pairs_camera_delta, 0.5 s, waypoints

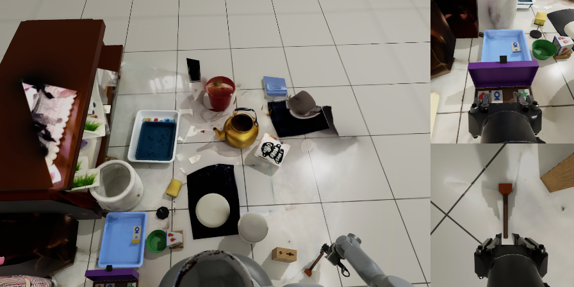R 571 589 1384, 0 48 88, -71 -62 34, 24. L -523 710 1193, -2 -11 99, 100 -3 1, 52. Camera 1542, 0 -48 -88

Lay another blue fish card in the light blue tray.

R: position x=+0 y=+0 z=+0 rotation rx=+0.0 ry=+0.0 rz=-0.1 | L: position x=-12 y=+57 z=+32 rotation rx=-0.7 ry=-0.1 rz=-0.1 grip=-1
